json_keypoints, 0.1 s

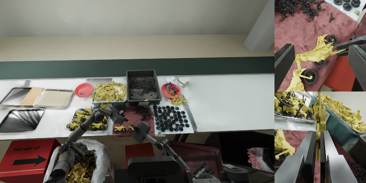R 544 65 136, 71 68 -16, 66 -57 50, 3. L 571 115 201, 24 -63 -74, -86 -49 15, 50. Camera -98 61 1214, 69 -4 -72, -5 -100 1
{"right": {"points": [458.4, -16.8, 155.9, 536.1, 71.9, 130.6, 551.4, 58.6, 142.2]}, "left": {"points": [542.7, 191.4, 289.8, 540.6, 98.2, 206.5, 601.2, 132.6, 196.2]}}

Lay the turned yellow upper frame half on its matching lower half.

{"right": {"points": [456.2, -15.6, 153.8, 534.7, 73.5, 133.7, 548.5, 59.1, 133.8]}, "left": {"points": [525.2, 176.4, 301.3, 546.6, 87.3, 216.3, 589.7, 140.5, 200.4]}}
